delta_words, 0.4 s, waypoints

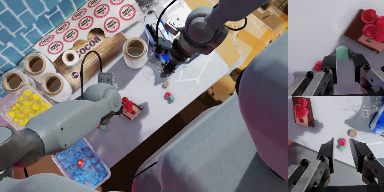R 67 1147 267, -24 95 -19, 53 30 80, 26. L -112 1229 150, -1 100 -1, 99 1 -10, 18. Camera 1280, 0 99 17, 100 0 0

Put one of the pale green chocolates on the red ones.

R right 0 tipaway 0 open 1 L right 57 up 16 away 36 cw 3 tipright 1 close 7
